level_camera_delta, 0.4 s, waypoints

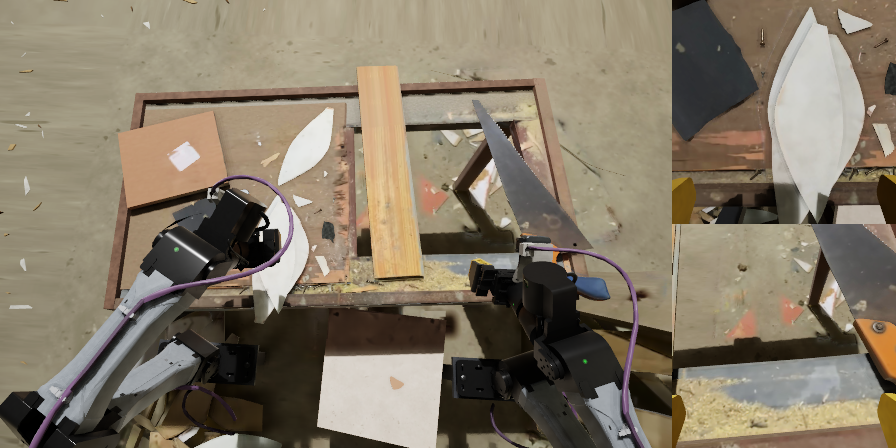R 323 759 160, 4 70 71, 100 0 -5, 93. L -173 729 195, 1 93 36, 100 -3 4, 90. Camera 898, 0 95 30, 100 0 0

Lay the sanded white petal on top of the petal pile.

R500499501500499500500 L496496507504501504499
